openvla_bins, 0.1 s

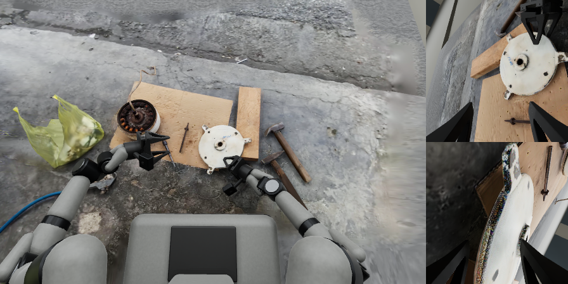R 66 86 946, -58 -29 76, -53 -57 -62, 50. L -159 11 781, 87 -15 46, -7 91 42, 53. Camera 951, 1 -36 -93

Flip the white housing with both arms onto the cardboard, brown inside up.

127 127 129 128 128 128 148 128 128 128 128 128 128 153
